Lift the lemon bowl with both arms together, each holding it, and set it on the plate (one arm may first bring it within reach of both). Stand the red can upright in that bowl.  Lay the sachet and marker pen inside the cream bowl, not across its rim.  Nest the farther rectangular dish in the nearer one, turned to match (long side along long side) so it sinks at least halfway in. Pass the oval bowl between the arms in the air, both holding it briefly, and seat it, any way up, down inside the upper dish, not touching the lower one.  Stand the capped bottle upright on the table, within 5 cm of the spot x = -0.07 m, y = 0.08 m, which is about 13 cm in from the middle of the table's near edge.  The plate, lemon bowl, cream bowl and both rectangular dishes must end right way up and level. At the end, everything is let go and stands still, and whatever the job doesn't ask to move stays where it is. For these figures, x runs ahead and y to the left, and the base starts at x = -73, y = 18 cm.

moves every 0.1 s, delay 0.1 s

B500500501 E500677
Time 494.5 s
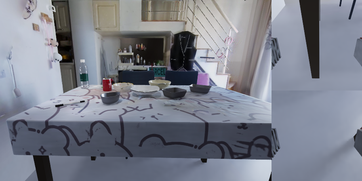C514 R601647323499560580600498502070e616630199 L398648339497537593600503502071e399635199 E500517

L501501498 E500677
L501501498 E500634
E500564
L501501499 E500515
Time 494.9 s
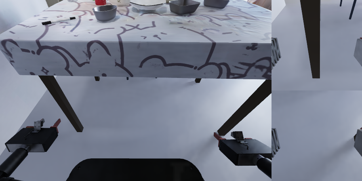C546 R600643320500560580600498501070e615626196 L397643337498537593600503502071e397630198 E500546

L501501499
hold
R509493502502500500500 L494492501501508499500
R518486505505500501500 L487483502502515499500
R522483505506500501500 L485479502503518499500
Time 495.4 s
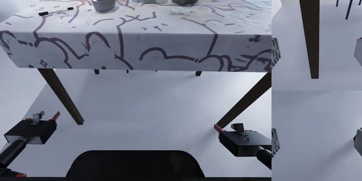C549 R605637316499558582600499501070e619621191 L397637333505536593600501494071e388623194 E500549

R522483505505501500500 L486481502503518499500
R521484505505501500500 L486482502503518499500
R521484505505500501500 L485481502503519499500
R521476506503500501500 L476478498496506501500
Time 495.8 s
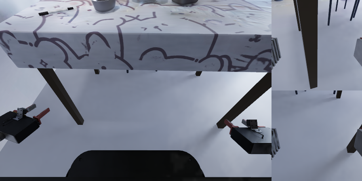C549 R614630318500551586600500500070e627616189 L390628334530530590595500468071e353601196 E500549

R520467508502500500500 L468475494489492502500
R519463510 L465474493487487502500
R519464510502500499500 L464474493488488503500
R519464509e527492521 L465474492488488503500
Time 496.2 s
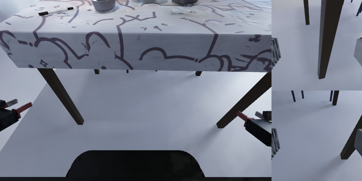C549 R623617321500549587600500500070e639612195 L376616333520543588598499478071e340578199 E500549

R519464509502500500500 L465475491487488502500e490455506
R519463509503500500500 L465475492487488502500e492466509
R519464509 L465477492487488502500
R508461506496500500500 L489466495491493501500
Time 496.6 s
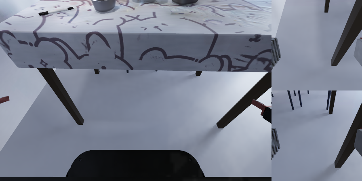C549 R630602325500546589600500500070e651606205 L360604329503558581600500497071e336563202 E500549

R498457503492499500500 L511458498494498500500
R495454503491499498500 L518454500495501500500
R494455503490500498500e543390527 L518454501495501500500
R494455502490499497500 L518454501496501499500
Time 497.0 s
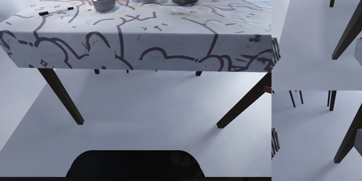C549 R630585327498556583600502500070e670580220 L362587328499566575600500501071e332564216 E500549

R494455501490499498500 L518454500496501500500
R494456501489500499500 L518454500496500500500
R493457502489500499500 L518453501496500500500
R493457502490500499500 L518452500496501500500
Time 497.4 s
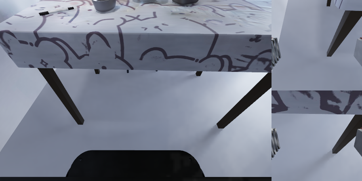C549 R627566327499568573600501501070e674540226 L369568328499571570600499502071e331561242 E500549

R493458501490500499500 L518452500495501501500
R492457501489500500500 L518453500495501501500
R492457502489500500500 L518453500496501500500e518453530
R492457502490500500500 L517453499496501500500e520451521
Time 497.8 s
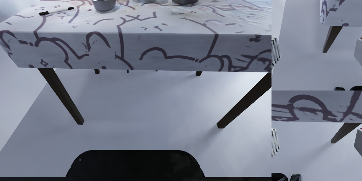C549 R625548328499579561600501500070e666517233 L376548328500576565600499501071e337546264 E500549

R492458502490500500500 L517452499496500500500
R486462515491500500500 L520458514494500501500
R480467529492500500500 L522465528491501501500
R478469534493499499500 L523469533490500500500
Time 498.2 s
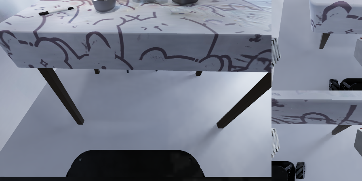C549 R621530333499587550600501500070e653501245 L384530332500582557600499501071e349526274 E500549

R478470534493500499500 L524468533490500500500
R477470534493500500500 L524468533490500501500
R477470534493500500500 L524467533490500501500e571453512
R483474530494501499500 L521472530491500500500e585457509
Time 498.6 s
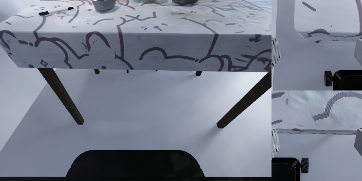C549 R612517347499591541600501500070e630491264 L393517347501590544600499500071e371509283 E500549

R485484519496500500500 L514480518496499500500
R480485519501500500500 L517481518
R486488515499501500500 L512486513498499500500
R496492507495500500500e481489522 L507491506495500500500
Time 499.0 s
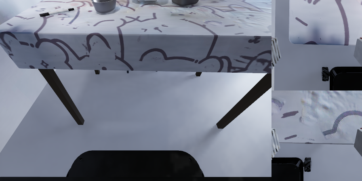C549 R603513361500592538600500500070e602493284 L397512360500592539600499501071e398500290 E500549

R493486510498500500500e489487518 L507486510499500500500
R493486509498500500500e499487516 L506486509498500501500
R496492505495500500500e505487516 L503492504495500500500
R493486509498500500500e504487516 L507486509499500500500
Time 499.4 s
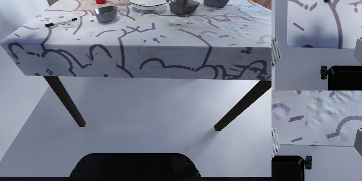C548 R601515360501594534600500499070e595494285 L399514362501594535600500500071e402498292 E500549

R494486509499500500500e504488516 L507486509499500500500
R497492506495500500500e508489517 L503492505495500500500e498477503
R493488509498500499500e505486514 L506486509499500500500
R494487509498500500500e505484512 L506486509499500500500
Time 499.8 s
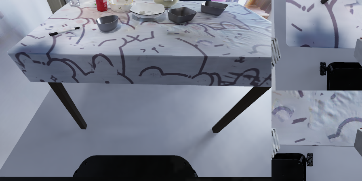C549 R596523361501595532600500498070e591499287 L398522364501595532600499499071e398503294 E500549

R497491505495499500500e506487514 L502492505494500500500e502474502
R494486509499500500500e505485512 L507486509499500500500e506470498
R494486509499500500500e507484511 L507486509499500500500e507469498
R498492504496500500500e507486513 L502493505496500500500e507471500
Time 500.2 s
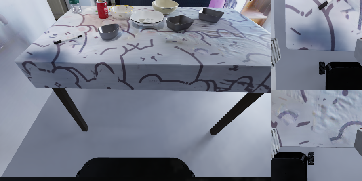C548 R597527370500595530600500501070e597501296 L404526368500595530600500501071e405504297 E500549

R500497503494500500500e505490515 L500496503494500500500e506472501
R493486509499500500500e503484511 L507486509499500500500e512467497
R493486509499500500500e505483509 L506486508499500500500e514466497
R498492505495500500500e505486511 L503492505495500500500e509469499
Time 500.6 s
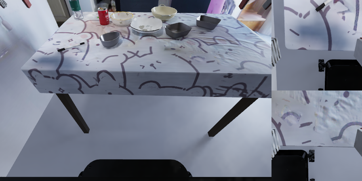C548 R594532373499596526600500501070e597503300 L405532371500596526600500501071e406505300 E500549

R494487509499500500500e502483508 L507486509499500500500e511466497
R493486509500500500500 L506485508499500500500e514470500
R498492504497500500500 L503491504497500500500e512474502
R500496502494500500500 L500496503495500500500e509479506
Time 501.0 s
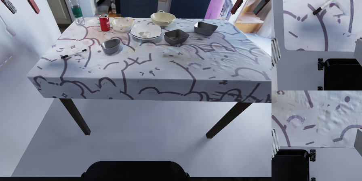C548 R592535376499597524600500501070e596503302 L406534374500597524600500501071e408503300 E500549

R500497502496500500500 L499496502497500500500
R500498501 L500498501
hold
hold
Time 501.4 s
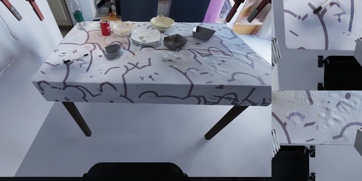C549 R594543373500598520600500501070e599508301 L409542372500598521600500501071e412507299 E500549

Le500497496
R498489502499500500500 L502490502499500500500
R497480503501500500500 L502479503501500500500
R498484504498500500500 L502483503498500500500e506476502
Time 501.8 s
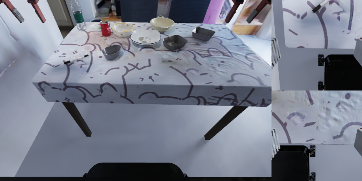C549 R594542373500598520600500500070e599508301 L410542372500598520600500500071e411506300 E500549

R498484503499500500500 L502484503499499500500e509478503
R498487503497500500500 L501488504497500500500
R497484503499500500500 L503484504499500500500
R498487504497500500500 L502488503497500500500
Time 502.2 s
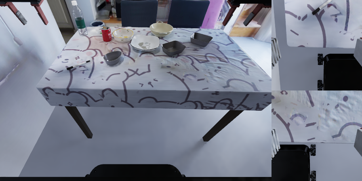C549 R588549373500598519600500499070e592513301 L404548375500598519600500499071e405510301 E500549

R497484504499500500500 L503484504497500500500
R498488503497500500500 L502488504
R498484503499500500500 L503484505497500500500
R498487503497500500500 L502488503
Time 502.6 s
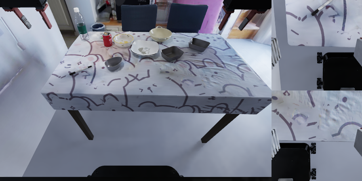C549 R589554375500599517600500500070e594515303 L407553376500598517600500500071e409512302 E500549

R497484503499500500500 L503484504
R498488504498500500500 L502488503
R498484503 L503484504497500500500
R498488503497500500500 L502487503
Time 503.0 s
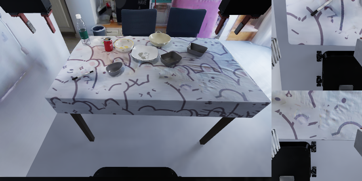C549 R592554378500599515600500500070e597512306 L411552378501599515600499501071e413509305 E500549

R497484503499500500500 L503484504
R498488503498500500500 L502488503
R498484503 L505484504497501500500
R498488503497500500500 L505489503
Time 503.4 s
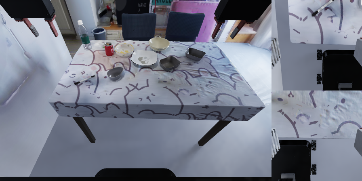C549 R584565380500599514600500500070e590521308 L405563379500599514600500501071e407518306 E500549

R497484503499500500500 L506485503499500499500
R498487504498500500500 L506488504498500499500
R498484503499500500500 L507485504499501499500
R498488503497500500500 L506488504498501499500
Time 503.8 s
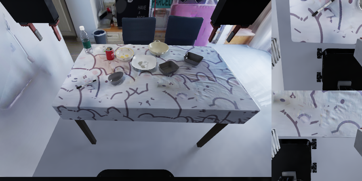C550 R591571382500599512600500499070e597526310 L413570383499599513600501501071e415523310 E500549

R499494502 L505495502
R500498501 L504499501
Re499502499 L504499500e501505501
Re499505499 L504500500e501508500
